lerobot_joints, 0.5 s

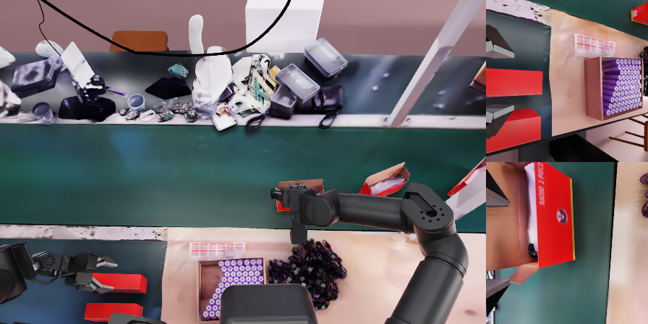R joints 91 -144 -61 -101 51 -1 50, 505 -100 117, 54 6 -84, -7 100 2, 84. L joints 14 110 -45 -93 35 -42 -37, 220 427 141, 0 -59 -81, -100 0 1, 57. Camera 18 25 1304, 44 2 -90, 2 -100 -1
{"right_j1.pos": 90.6, "right_j2.pos": -144.3, "right_j3.pos": -61.2, "right_j4.pos": -101.4, "right_j5.pos": 50.6, "right_j6.pos": -1.0, "right_j7.pos": 50.3, "right_grip.pos": 79, "left_j1.pos": 14.2, "left_j2.pos": 110.2, "left_j3.pos": -45.5, "left_j4.pos": -93.1, "left_j5.pos": 35.1, "left_j6.pos": -42.1, "left_j7.pos": -36.8, "left_grip.pos": 54}

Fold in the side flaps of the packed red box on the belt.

{"right_j1.pos": 89.6, "right_j2.pos": -145.5, "right_j3.pos": -61.1, "right_j4.pos": -99.5, "right_j5.pos": 48.9, "right_j6.pos": -3.2, "right_j7.pos": 50.9, "right_grip.pos": 100, "left_j1.pos": 14.2, "left_j2.pos": 110.2, "left_j3.pos": -45.5, "left_j4.pos": -93.1, "left_j5.pos": 35.1, "left_j6.pos": -42.1, "left_j7.pos": -36.8, "left_grip.pos": 55}
